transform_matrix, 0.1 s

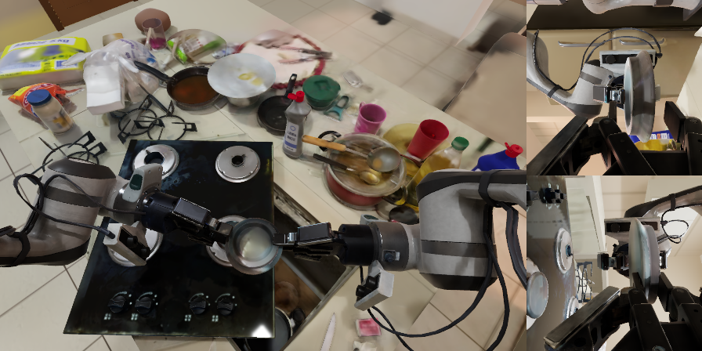R 333 -25 252, 0 100 0, 0 0 100, 20. L 344 72 250, -29 -96 0, 0 0 -100, 50. Camera 150 0 764, 54 2 -84, 4 -100 0
right matrix: -1.000 -0.002 0.005 0.333 0.005 0.004 1.000 -0.025 -0.002 1.000 -0.004 0.252; gripper: 0.020
left matrix: -0.956 0.004 -0.293 0.344 0.293 -0.003 -0.956 0.072 -0.005 -1.000 0.001 0.250; gripper: 0.050

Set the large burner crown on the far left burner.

right matrix: -1.000 -0.002 0.005 0.333 0.004 0.004 1.000 -0.025 -0.002 1.000 -0.004 0.252; gripper: 0.000
left matrix: -0.956 0.005 -0.293 0.344 0.293 -0.004 -0.956 0.073 -0.006 -1.000 0.003 0.250; gripper: 0.010
